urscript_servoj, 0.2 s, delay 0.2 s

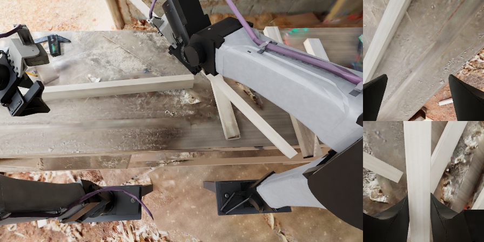R joints 32 99 78 -32 20 -20, 398 -65 154, 66 1 -75, 53 -70 47, 24. L joints 34 98 88 -77 24 88, 284 380 161, 27 -31 -91, -80 -59 -3, 87. Camera 59 5 566, 33 -3 -94, -4 -100 2
servoj([0.5567, 1.7345, 1.3639, -0.5511, 0.3480, -0.3559]) # right
rq_move(185) # right
servoj([0.6001, 1.7077, 1.5318, -1.3429, 0.4206, 1.5355]) # left
rq_move(0) # left

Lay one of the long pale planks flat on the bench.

servoj([0.4290, 1.7730, 1.4104, -0.4951, 0.4849, -0.4060]) # right
rq_move(255) # right
servoj([0.4554, 1.8212, 1.6329, -1.3364, 0.3598, 1.6341]) # left
